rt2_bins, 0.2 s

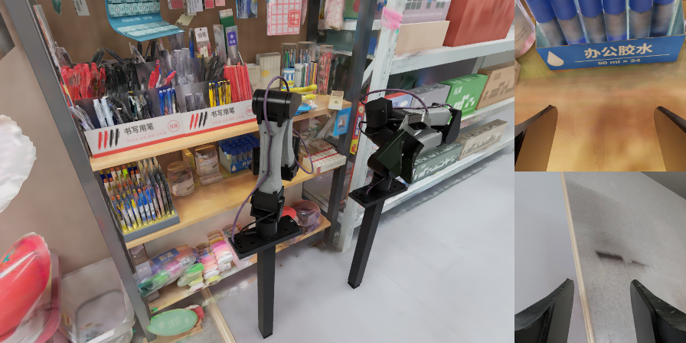R -153 -94 214, -96 26 -8, 17 80 57, 47. L 298 92 66, 98 10 -19, 8 -99 -13, 80. Camera -519 521 604, 76 -39 -53, -46 -89 -1

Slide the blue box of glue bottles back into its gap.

1 128 128 128 128 128 128 114 128 128 128 128 128 128 21
